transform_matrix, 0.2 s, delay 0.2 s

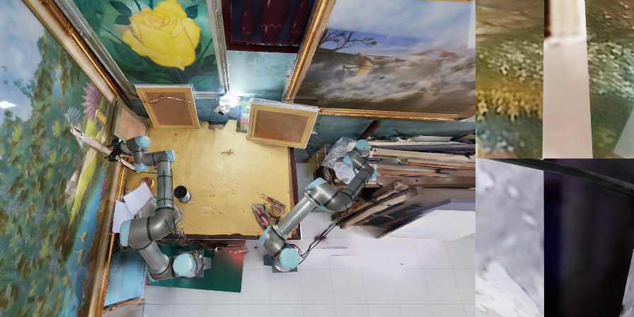R 651 -989 -6, -3 -44 -90, 100 -5 -1, 30. L 647 745 374, 5 87 -48, -100 6 0, 71. Camera -1 -1 1759, 38 -2 -93, -5 -100 0
right matrix: 0.045 0.999 -0.030 0.651 0.894 -0.054 -0.445 -0.989 -0.446 -0.007 -0.895 -0.006; gripper: 0.030
left matrix: -0.030 -0.998 0.051 0.647 -0.481 0.059 0.875 0.745 -0.876 0.002 -0.482 0.374; gripper: 0.071

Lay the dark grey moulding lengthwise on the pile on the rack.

right matrix: 0.046 0.999 -0.029 0.649 0.894 -0.054 -0.446 -0.995 -0.447 -0.006 -0.895 -0.045; gripper: 0.000
left matrix: -0.030 -0.998 0.051 0.647 -0.482 0.059 0.874 0.744 -0.875 0.002 -0.483 0.373
